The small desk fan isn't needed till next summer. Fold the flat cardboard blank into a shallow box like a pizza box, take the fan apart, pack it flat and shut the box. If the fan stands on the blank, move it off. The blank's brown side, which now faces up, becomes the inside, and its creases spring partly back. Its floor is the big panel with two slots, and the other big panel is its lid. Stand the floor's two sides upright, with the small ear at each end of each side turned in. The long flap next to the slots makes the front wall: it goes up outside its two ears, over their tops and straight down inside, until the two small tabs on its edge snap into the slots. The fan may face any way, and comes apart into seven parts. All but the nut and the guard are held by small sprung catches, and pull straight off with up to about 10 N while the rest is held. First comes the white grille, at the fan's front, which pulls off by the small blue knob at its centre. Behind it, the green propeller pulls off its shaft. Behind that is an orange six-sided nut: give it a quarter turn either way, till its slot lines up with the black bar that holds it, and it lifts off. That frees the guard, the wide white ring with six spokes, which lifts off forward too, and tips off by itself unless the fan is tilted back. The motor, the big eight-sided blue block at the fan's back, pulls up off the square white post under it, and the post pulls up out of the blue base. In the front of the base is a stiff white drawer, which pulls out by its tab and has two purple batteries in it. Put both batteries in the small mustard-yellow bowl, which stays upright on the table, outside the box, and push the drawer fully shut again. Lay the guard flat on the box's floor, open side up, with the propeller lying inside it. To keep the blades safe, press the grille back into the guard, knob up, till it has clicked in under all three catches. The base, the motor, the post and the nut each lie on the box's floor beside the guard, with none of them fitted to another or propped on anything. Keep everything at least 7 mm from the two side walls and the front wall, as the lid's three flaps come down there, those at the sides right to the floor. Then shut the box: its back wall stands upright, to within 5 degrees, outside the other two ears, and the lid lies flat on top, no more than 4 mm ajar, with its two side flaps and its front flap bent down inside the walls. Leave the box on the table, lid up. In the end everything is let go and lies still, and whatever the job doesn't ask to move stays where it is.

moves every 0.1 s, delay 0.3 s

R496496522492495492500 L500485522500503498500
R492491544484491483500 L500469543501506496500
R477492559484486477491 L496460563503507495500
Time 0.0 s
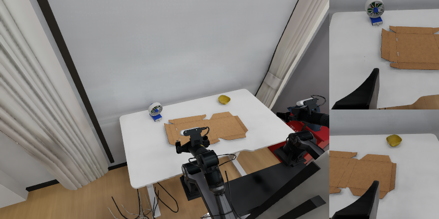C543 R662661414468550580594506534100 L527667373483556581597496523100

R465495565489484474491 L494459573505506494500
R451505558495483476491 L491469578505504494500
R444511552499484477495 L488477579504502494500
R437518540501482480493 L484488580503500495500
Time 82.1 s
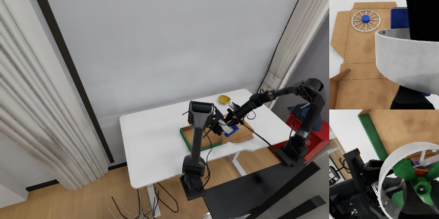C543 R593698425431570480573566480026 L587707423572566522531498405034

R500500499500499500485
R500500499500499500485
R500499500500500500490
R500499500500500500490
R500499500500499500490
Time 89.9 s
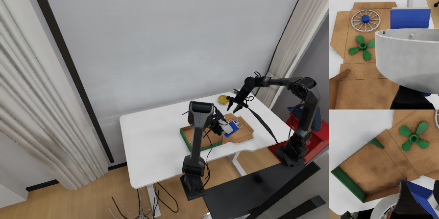C543 R608696451465593488589528463036 L588707423572566522531498405034

R489491476480534504500
R490491477479533503500
R490491477479533502500
R491491477478533502500
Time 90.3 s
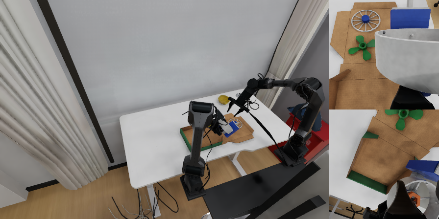C543 R606694443458589483567518428044 L588707423572566522531498405034

R492491478478533502500
R493491479477532502506
R493491479477532502506
R493491480476531501505
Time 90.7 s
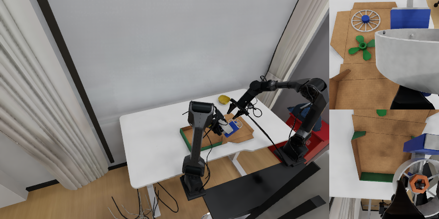C543 R603692436450585480537500407044 L588707423572566522531498405034

R494492480475531501500
R496494486483522501500
R498495491490512501500
R498496496496505501500
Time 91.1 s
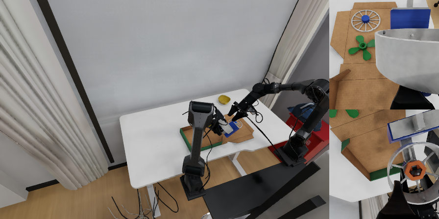C543 R601690431443580480504478403051 L588707423572566522531498405034

R499497497498502501500
R499497498498502501500
R499497498
R500498498
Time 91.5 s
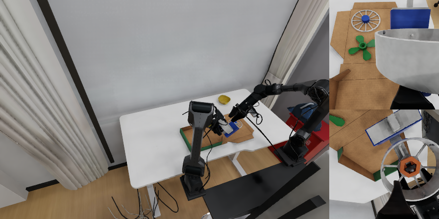C543 R600689428441578480491468406052 L588707423572566522531498405034

R500499498
hold
hold
hold
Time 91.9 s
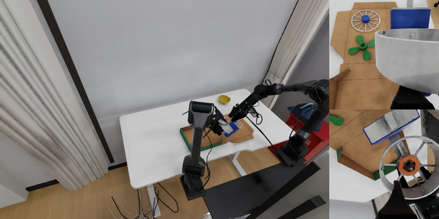C543 R600688428440577480490467406052 L588707423572566522531498405034

R494510496498501504500
R487520493496502507500
R483527492495502509500
R481530493495502508500
R481526494498501505500
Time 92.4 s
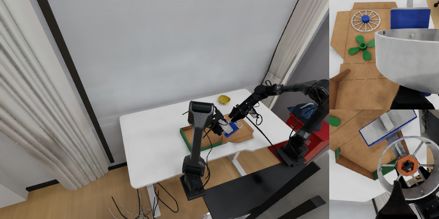C543 R599689427438575479489465407052 L588707423572566522531498405034

R481522495
R487515497
R493510499
R497506500
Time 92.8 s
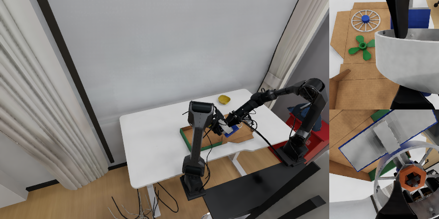C543 R593698424431569477490459409052 L588707423572566522531498405034

R499504500
R499504500500499500485
R499504500500499500485
R499504500500499500492
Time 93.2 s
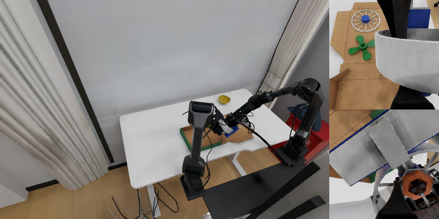C543 R591700424431569477489459409052 L588707423572566522531498405034

R500502500
hold
hold
R499500500500500500485
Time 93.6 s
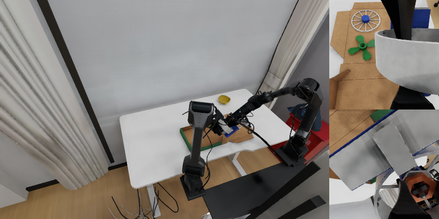C543 R591701424431569477490459409038 L588707422572566522531498405034

R499500500500500500485
R499500500500500500487
R500500500500500500488
R500499500500500500488
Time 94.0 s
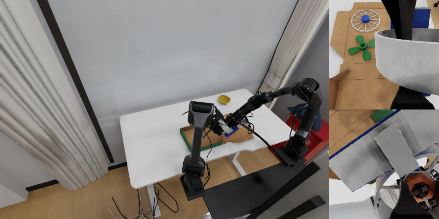C543 R591701423431569477490459409036 L588707422572566522531498405034

R499499500513488504490
R500500500526475508490
R500500500536465512490
R500499500540462513490
R500499500541461513490
R500499500540461513490
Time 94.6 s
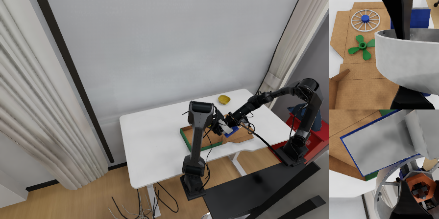C543 R591701423431569477506474404036 L588707422572566522531498405034

R500499499540461513490
R500499499540461513490
R500499499541460513490
R500499499541460513490
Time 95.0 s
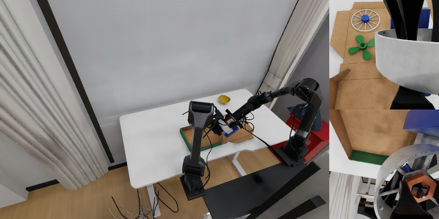C543 R591701424431569477548520414036 L588707422572566522531498405034

R500500498528472509490
R501500498515485505490
R505496500505494502490
R508492501501497500490
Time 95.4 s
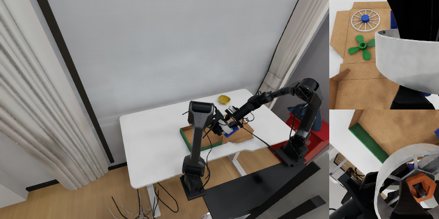C543 R591701424431569478570557458036 L587707422572566522531498405034

R514487501
R519481503
R516484504 L498503501
R510490501 L497503501
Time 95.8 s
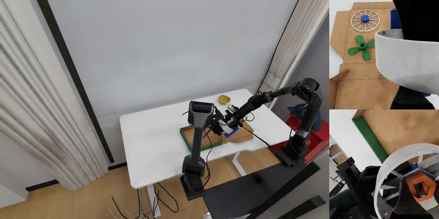C543 R591701424431569477572561468036 L588707422572566521530498405034

R505495499 L498502500
R504497499
R504497499
R503497500
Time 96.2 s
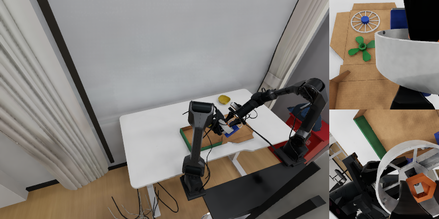C543 R595697425431569477572561468036 L588707423572566522531498405034

R503498499
R502499499
hold
hold
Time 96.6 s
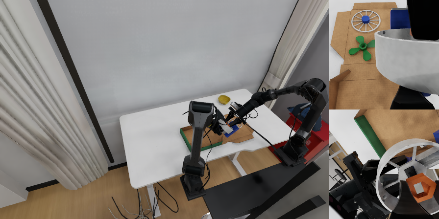C543 R595696425431569477572562469036 L588707423572566522531498405034

hold
R507492508502498498490
R514484518504495496490
R504487537510488491490
R492494551516481486490
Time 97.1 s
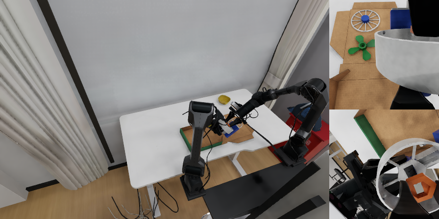C543 R596696425432569477573562470036 L588707422572566522531498405034

R483504557519477482490
R480511556519476479490
R476522541519476479490
R473531529518477480490
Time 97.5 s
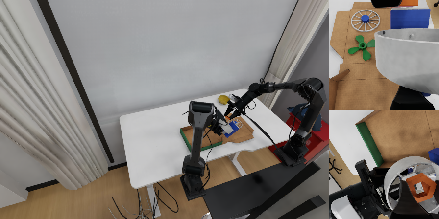C543 R596692438442578477581557488036 L588707422572566522531498405034

R468545512518477481490
R465554502518477482490
R463559496519477482490
R461560496519477483490
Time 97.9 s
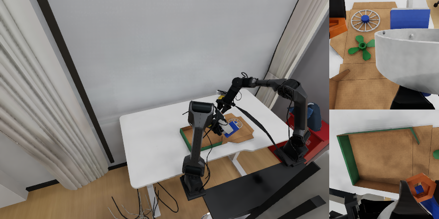C543 R589699451468593482591536522036 L588707422572566522531498405034

R468555498516483488490
R476550500511489493490
R485545501507495498490
R488542505505498501490
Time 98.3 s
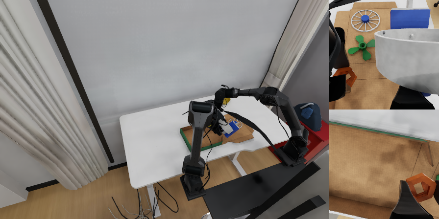C543 R578719449493600494586509551036 L588707422572566522531498405034

R489530505503499503490
R491521503502499503490
R491510503502499503490
R490503503502500503490
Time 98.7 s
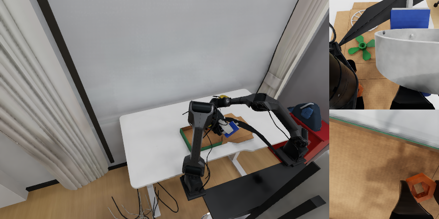C543 R576734448500600499582501557036 L588707422572566522531498405034

R491501502502500503514
R491501502502499503500
R492501502502499503496
R492501502502499503489
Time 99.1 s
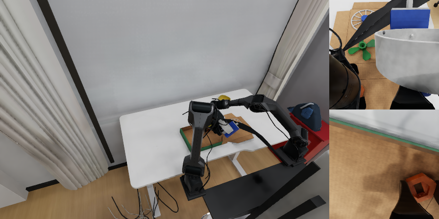C543 R576738448500600499582500557037 L588707422572566522531498405034

R493501502502500502494
R496501501
R497501500
hold
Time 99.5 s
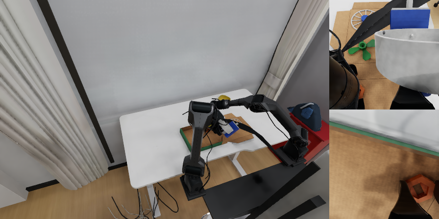C543 R575738449498600501582501557037 L588707422572566522531498405034

R499500499500500500514
R500500500500500500514
R500500500500500500507
hold
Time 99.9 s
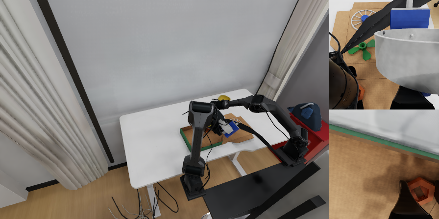C543 R574738449497600501582501557040 L588707422572566522531498405034

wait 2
R500482500
R500464500
R505448501498502502500
R509440501496505504500
R522437502489512509500
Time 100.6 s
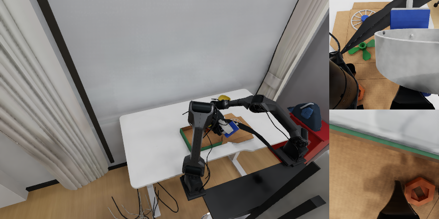C543 R574737449497600502582501557050 L588707422572566522531498405034

R536439503483518513500
R543440503479522516500
R542440501478524518500
R533444485478521520496
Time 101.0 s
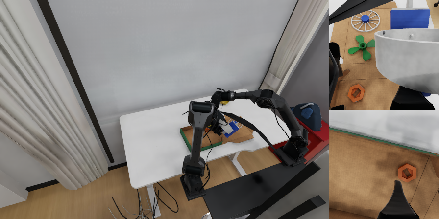C543 R576717451489599499586510550050 L588707422572566522531498405034

R526448471478518521500
R518456452479517522489
R512461439479517523490
R513468435481521523487
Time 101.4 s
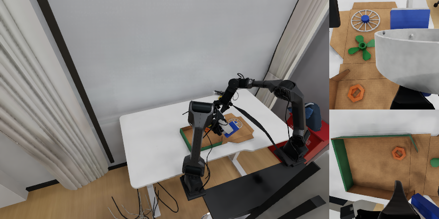C543 R589698452467593484591536521048 L588707422572566522531498405034

R515472439483524523491
R511482463489518516495
R504490485495510509500
R500495499498504504500
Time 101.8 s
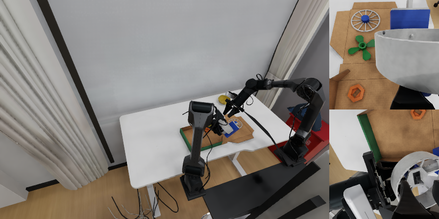C543 R595686431443577474581558492032 L588707422572566522531498405034

R500497501499502502500
R501498500
R501498499
R501498499
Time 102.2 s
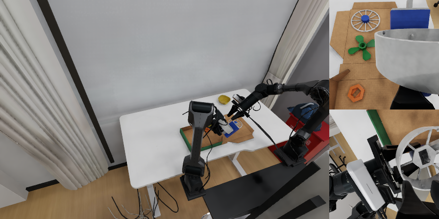C543 R596683425433570477574564479029 L588707422572566522531498405034

R500498498
hold
hold
hold
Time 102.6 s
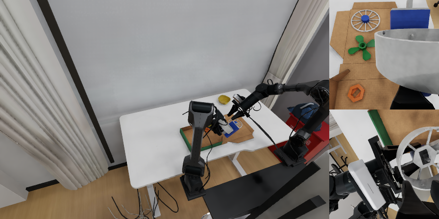C543 R596682425432569477573565478029 L588707422572566522531498405034

hold
R489506503
R479511506
R471515509
R468516510
R472516506
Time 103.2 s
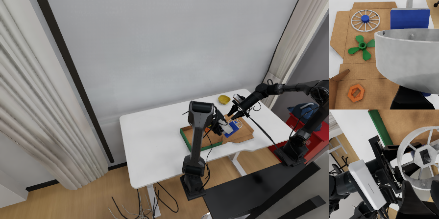C543 R595683425431569476573565477029 L588707422572566522531498405034

R476517502
R483512500
R489507501
R493503503
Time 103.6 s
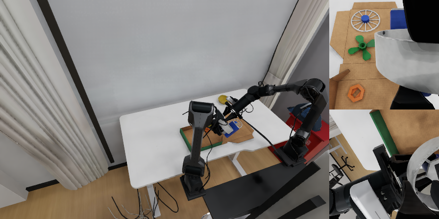C543 R587688427432569476573564477029 L588707422572566522531498405034

R495502503
R495501503501499500485
R495501503501499500485
R496501502501499500492
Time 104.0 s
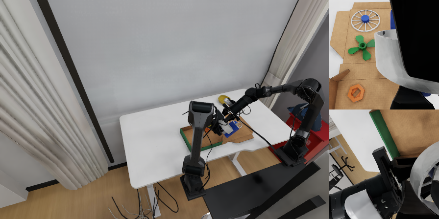C543 R585690426432569476573564477029 L588707422572566522531498405034

R498501501
hold
hold
R500501500501500499487
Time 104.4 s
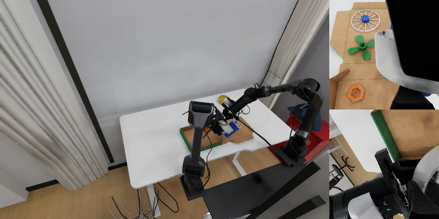C543 R584690427431569476573565477014 L588707422572566522531498405034

R500501500501500499487
hold
hold
hold
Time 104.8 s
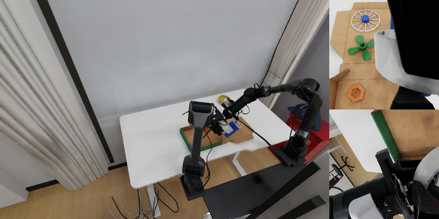C543 R583691427432569476573565478004 L588707422572566522531498405034

R505496502
R509492503
R516484505
R523478507
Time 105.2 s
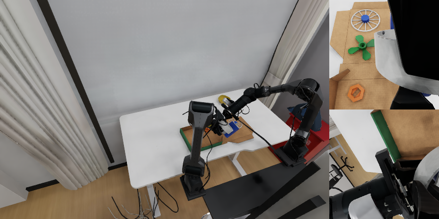C543 R583691427432569476573564478003 L588707422572566522531498405034

R518482504
R510488499
R504494497
R503495497
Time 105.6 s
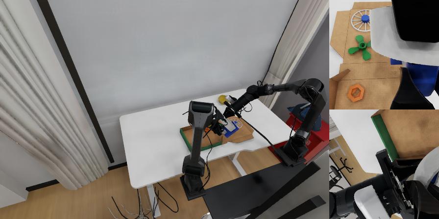C543 R588687429432570478574564479003 L588707422572566522531498405034

R502495498
R502495498
R502496498
R501497498
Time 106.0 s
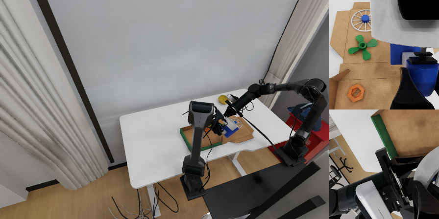C543 R589686429432570477574564479003 L588707422572566522531498405034

hold
hold
hold
hold
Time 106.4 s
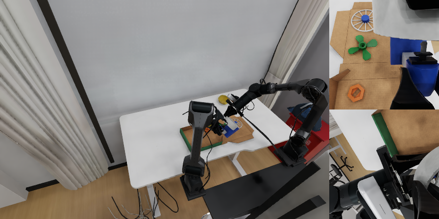C543 R589685429432570477573565479003 L588707422572566522531498405034

R508488503
R517475506
R521469507
R521469508501499498498
R516481508502499495498
R512491508503499492498
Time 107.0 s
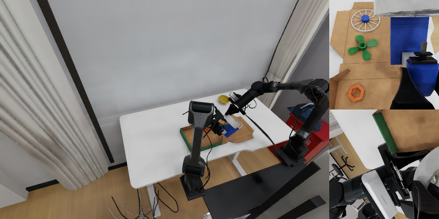C543 R593680430432569476573564477003 L588707422572566522531498405034

R510498508504499490498 L482494519509493503490
R509500509504500489498 L465487539517487507490
R507502508505499489498 L447483550522481512490
R505505508505499489498 L436481553522478514490
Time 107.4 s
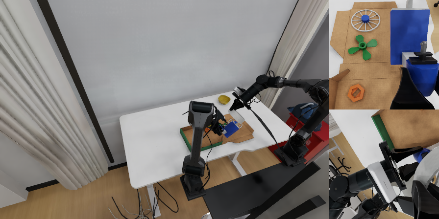C543 R598674432436573477577561479003 L588707423572566522531498405034

R491525505506499485498 L429483544519477517490
R478545503507499480498 L426484536516478518490
R469561502508499477498 L423487525511478519490
R464566506510500477498 L420488518508478520490
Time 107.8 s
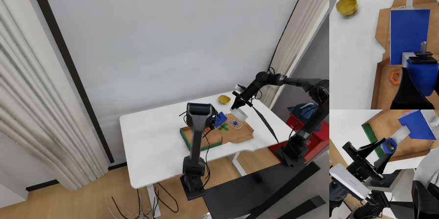C543 R601674435445581480584552482003 L572701438557565550547524415034

R460564506511500478498 L418491507504478520490
R457560504511500479498 L417493499501478520490
R451552499510500483498 L418496488497479520490
R446545494509500485498 L419500479493479519490
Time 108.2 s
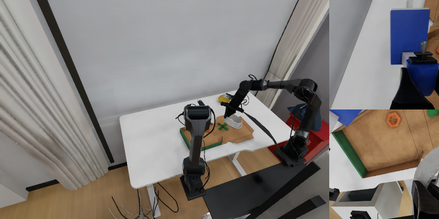C543 R592693433470594484595529487003 L547696447529566569558546433034

R443541490508500488498 L425505467488480516490
R444539487507499488498 L429509458484481514490
R459540489505499491498 L439514447479484510490
R474541492504500493498 L448518438475486506490
